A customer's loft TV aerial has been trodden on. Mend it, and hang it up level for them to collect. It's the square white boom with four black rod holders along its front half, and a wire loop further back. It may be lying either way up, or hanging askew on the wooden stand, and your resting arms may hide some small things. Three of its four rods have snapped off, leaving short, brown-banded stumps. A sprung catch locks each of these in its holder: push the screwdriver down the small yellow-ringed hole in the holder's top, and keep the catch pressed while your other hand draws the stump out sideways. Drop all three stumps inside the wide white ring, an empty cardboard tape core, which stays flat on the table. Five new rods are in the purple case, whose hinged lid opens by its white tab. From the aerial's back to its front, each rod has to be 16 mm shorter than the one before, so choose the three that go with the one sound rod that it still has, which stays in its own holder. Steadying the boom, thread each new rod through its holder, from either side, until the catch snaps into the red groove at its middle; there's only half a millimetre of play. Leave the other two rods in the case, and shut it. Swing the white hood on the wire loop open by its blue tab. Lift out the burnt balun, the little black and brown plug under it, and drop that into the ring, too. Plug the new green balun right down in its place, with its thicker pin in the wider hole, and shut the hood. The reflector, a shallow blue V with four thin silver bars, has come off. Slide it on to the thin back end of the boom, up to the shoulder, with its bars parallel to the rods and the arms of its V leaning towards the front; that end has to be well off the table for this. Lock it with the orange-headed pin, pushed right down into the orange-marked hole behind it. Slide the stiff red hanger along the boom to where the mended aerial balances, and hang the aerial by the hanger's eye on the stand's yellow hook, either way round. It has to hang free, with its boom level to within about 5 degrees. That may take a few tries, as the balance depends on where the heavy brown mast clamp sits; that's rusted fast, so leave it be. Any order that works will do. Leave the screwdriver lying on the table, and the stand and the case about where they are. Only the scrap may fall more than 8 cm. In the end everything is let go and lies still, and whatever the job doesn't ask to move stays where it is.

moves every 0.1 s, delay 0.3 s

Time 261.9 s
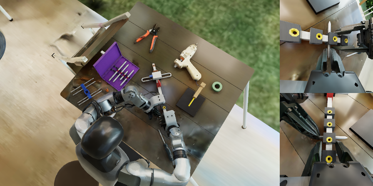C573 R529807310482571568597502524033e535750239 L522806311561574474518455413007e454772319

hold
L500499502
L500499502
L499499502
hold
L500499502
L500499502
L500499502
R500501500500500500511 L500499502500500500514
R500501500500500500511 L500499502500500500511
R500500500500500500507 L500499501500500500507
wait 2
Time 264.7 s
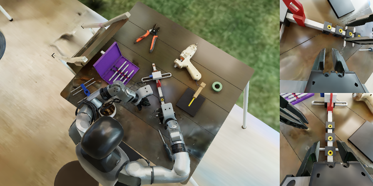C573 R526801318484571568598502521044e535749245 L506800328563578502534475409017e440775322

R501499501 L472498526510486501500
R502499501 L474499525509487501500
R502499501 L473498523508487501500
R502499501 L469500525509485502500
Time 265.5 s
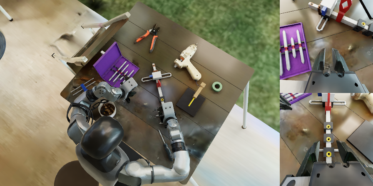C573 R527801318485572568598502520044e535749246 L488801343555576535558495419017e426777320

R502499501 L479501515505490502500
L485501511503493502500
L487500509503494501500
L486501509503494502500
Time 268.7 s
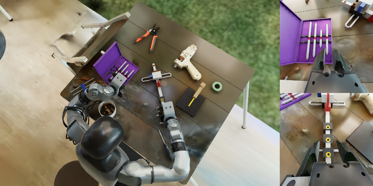C573 R528801318485571569598501520044e535749246 L473802354539573556576508436017e418779316

L495503501
L495503501
L495503501
L495503501
L496503501
L496502501
L497502501
L497502501
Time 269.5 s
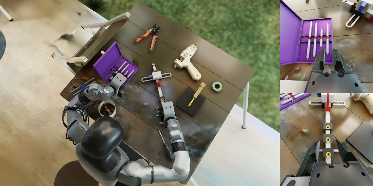C573 R528801318485571569598501520044e535749246 L473802354538574556577509436017e418779316

L497502501
L497502501
L497502501
L497502501
L497502501
L497502501
L497501501
L498501501
L498501501
L498501501
L498501501
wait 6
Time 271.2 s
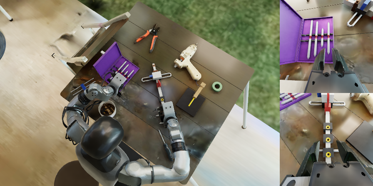C573 R528801318485571569598501520044e535749246 L472803354537574556577509437017e418779316

R499507502 L501502501
R499514503501501501500 L502505502
R500518503 L502507503
R502518501 L503508503
R502511500 L503508503
R502506499 L504509504
R501503499500500500488 L505509504
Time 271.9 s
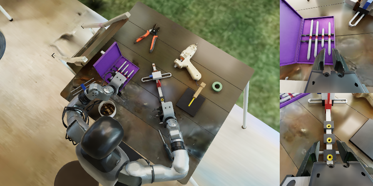C573 R527805320485570569598503519044e535751247 L472804355537574557577510437017e418779316

R500503498500500500488 L506509505
R499503498500500500493 L505505503
R499503498 L503503500
R500502498 L501503498
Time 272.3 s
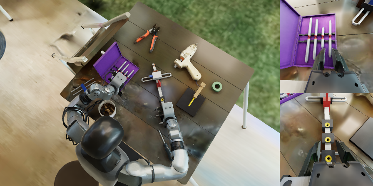C573 R528806320486570570598502518036e535753247 L472807357537574556577510437017e418780315

R500502498 L501503498
R500502498 L501503497500501500483
R499502498 L501503497500501500483
R500502498 L500502498500500500494
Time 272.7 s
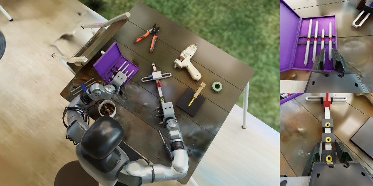C573 R528806320485570570598502518032e535753247 L473807358537573557578509438017e419780316

R500502499 L500503498499500501494
R500502499 L500503498499500501494
R500502499 L500503498
R500502499 L500503498
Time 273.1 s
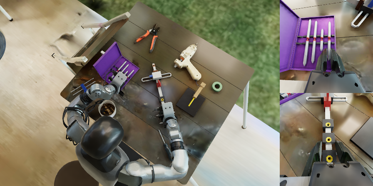C573 R527806320485570570598502519032e535753247 L474807358538573557577508437007e419780315

R500502499 L500503498
R500502499 L500502498
R500502499 L498496495
R499502499 L496490493
L494481489
L495474488
L506480480499508496494
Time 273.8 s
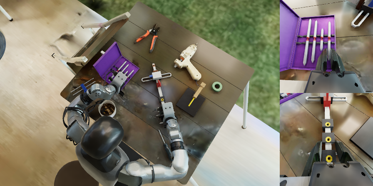C573 R528807320485570570598502519032e535753247 L473807357537574557578509438007e419780315

L517489474496514494494
L524496470494518493494
L528500467493519492494
L521500477495513494494
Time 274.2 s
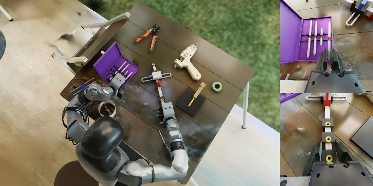C573 R528807320485570570598502518032e535753247 L472802352539574554575508434007e418779316

L521500477496513495494
L523501474494515495494
L520500477495513496494
L520501476494513496494
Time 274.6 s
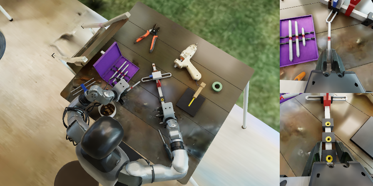C573 R528807320485570570598502518032e535753247 L480802342553575539562497421007e419780315

L522503472493515496494
L519502477494512496494e504497504
L516502479495511497494e503496505
L517500480494511496494
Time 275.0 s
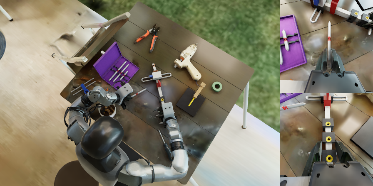C573 R527807320485570570598502518032e535753247 L486803334562575524548489413007e421781315

L519500478494511496494
L513500485496508497494
L510500487497507497494
L509499489497506497494
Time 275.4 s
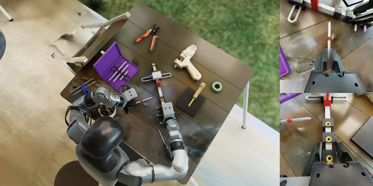C573 R527807320485570570598502519032e535753247 L492804326566574510535481408007e423780316

L510498490498506497494
L509498491498506498494e502496505
L508498492498505498494e501495505
L508498492498505497494
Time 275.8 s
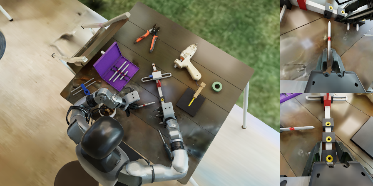C573 R527807320485570570598502519032e535753247 L495805322568573501527476407007e425781317

L507497492498504497494
L506496495499503498494
L506496496499502498494
L505496496499502498494
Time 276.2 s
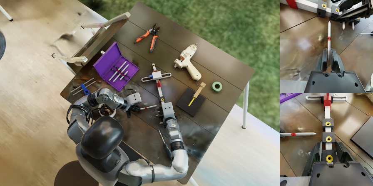C573 R527807320485570570598502519032e535753247 L496806319568573495521474406007e426780318

L504496497
L504496499
L504496499
L503496499
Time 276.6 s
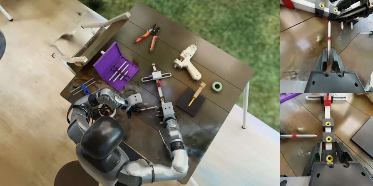C573 R527807320485570570598502519032e535753247 L497806318568573493520473406007e427780318

L503496499
L503496499
L503496499
L503496499
L503496499
L503496499
L503496499
L503496499
L503496499e500500500
L502497499e500500500
L501498499e499500500
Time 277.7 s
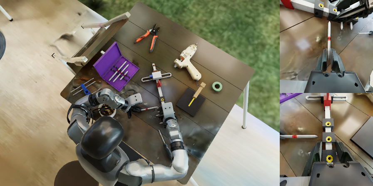C573 R527807320485570570598502519032e535753247 L497806318568573493519473406007e427780318

L501498500e499500500
hold
hold
hold
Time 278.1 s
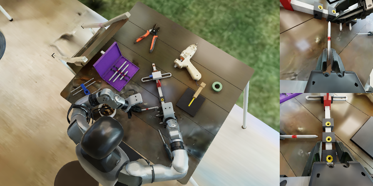C573 R527807320485570570598502519032e535753247 L498805318569572493519473406007e427780318

hold
L503500501
L505501501
L507502501500499499494
L507503501
L505502501
L502501500
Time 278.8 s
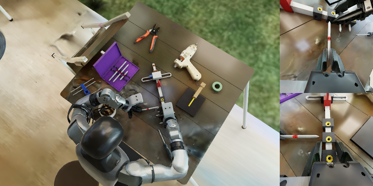C573 R527807320485570570598502519032e535753247 L499805318569572493518473406007e428780318

hold
hold
hold
L503501501
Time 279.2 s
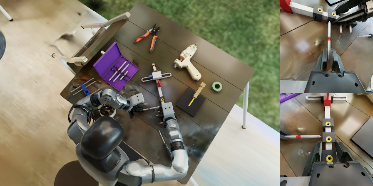C573 R527807320485570570598502519032e535753247 L500806318570571493519473406007e429780318

L505501501499500499494
L506502501
L506502501
L506502501
L506502501
L504501500
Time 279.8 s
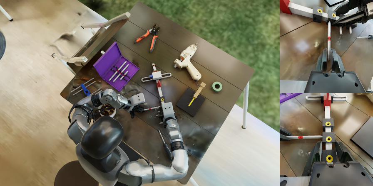C573 R527807320485570570598502519032e535753247 L502806318570571492519472406007e430780318

hold
hold
hold
L506500502
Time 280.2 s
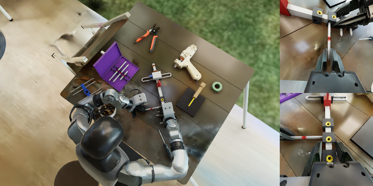C573 R527807320485570570598502519032e535753247 L503807318570571493519471406007e432780318

L513500503
L517500504
L517500504
L517500504
L517500504
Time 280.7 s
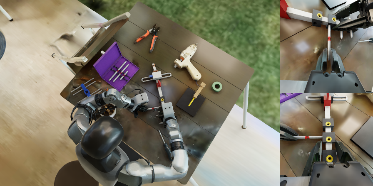C573 R527807320485570570598502518032e535753247 L506806319570571493518472406007e434780319

L518499504
L517499504
L511500503
L509500503
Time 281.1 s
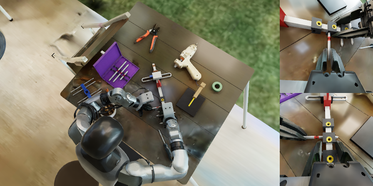C573 R528807320486570570598502518032e535753247 L512806320570571492518472406007e440778319

L509499503
L509499503
L509499503
L509499503
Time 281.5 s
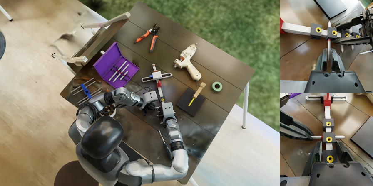C573 R528807320486570570598502518032e535753247 L517806321570571492518471406007e444777320

L509499503
L506499502
L503499501
L499499500
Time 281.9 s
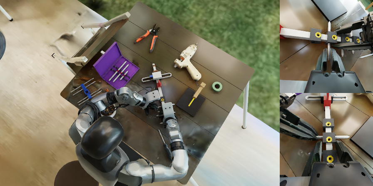C573 R528807320486570570598502518032e535753247 L520806321570571492519471406007e447776320

L496499500
L496499499
L497499500
hold
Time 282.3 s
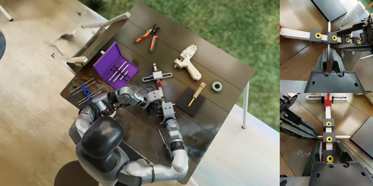C573 R528807320486570570598501518032e535753247 L520806322570571492518471406007e447775320

hold
hold
hold
hold
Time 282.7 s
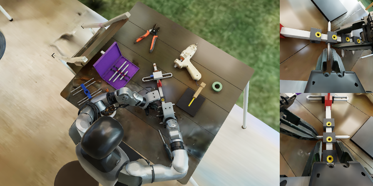C573 R528807320486570570598502518032e535753247 L520806321570571492518472406007e446776320

hold
hold
hold
R502500500500500500512 L500499501500500500514
R501500500500500500512 L501499501500500500511
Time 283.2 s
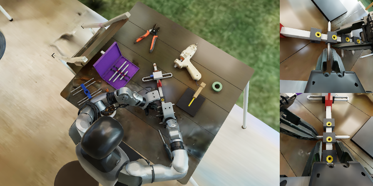C573 R527807320485570570598502519032e535753247 L519806321570571492518471406007e446776320

R501500500500500500506 L501500500500501500507
hold
hold
hold
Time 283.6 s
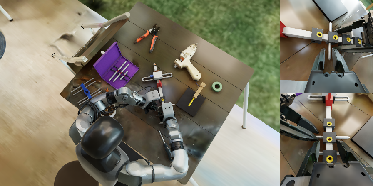C573 R527807320485570570598502519043e535753247 L519806322570571493519472406018e446776320

hold
hold
R501486500 L497486499
R501473501 L492473500
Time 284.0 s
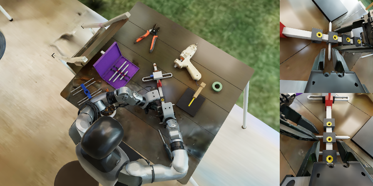C573 R527807320485570570598502519043e535753247 L519806322570571492518472406018e446776320

R499476501 L480476508501495501500
R498486502 L471487518503491503500
R499495501 L466495522504489504500
R498496513501501499500 L466497523505489504500
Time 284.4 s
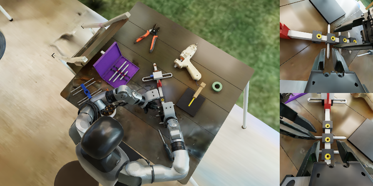C573 R528803319485571569598502519043e535751247 L517802323570571493519472406018e445775321

R497496525500502499500 L466498523505488503500
R498497532500503498500 L466499523505488503500e472498502
R502498522500503499500 L476498516503492502500e479496503
R504499510 L478499516503491502500
